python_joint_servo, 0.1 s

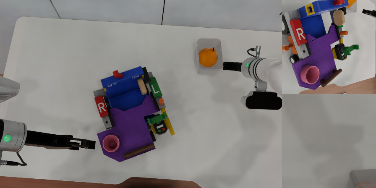R joints 46 84 -120 -60 -118 -55 23, 513 -262 114, 44 11 -89, -3 99 10, 17. L joints -15 -75 76 106 70 100 -215, 229 157 301, -2 -71 -71, -2 -70 71, 59. Camera 160 18 920, 30 1 -95, 2 -100 0
right.servo_j([0.804, 1.467, -2.100, -1.047, -2.059, -0.960, 0.409])
right.gripper.move(0.017)
left.servo_j([-0.270, -1.301, 1.320, 1.858, 1.222, 1.738, -3.759])
left.gripper.move(0.059)

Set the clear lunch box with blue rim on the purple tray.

right.servo_j([0.832, 1.525, -2.108, -0.938, -2.063, -0.912, 0.373])
right.gripper.move(0.016)
left.gripper.move(0.061)
